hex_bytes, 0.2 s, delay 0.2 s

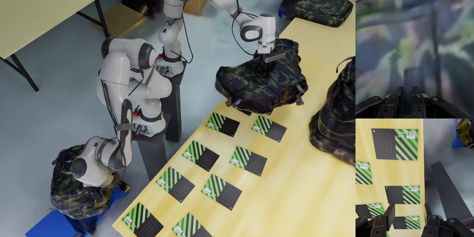R -294 1170 475, 23 95 22, -74 3 67, 49. L 469 1140 1094, 13 92 -36, -93 -1 -36, 17. Camera 1517, -3 81 58, 100 4 0

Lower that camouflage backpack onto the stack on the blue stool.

5F05BA79A7B37D574F71F9E0A2A8D578A803934FF8
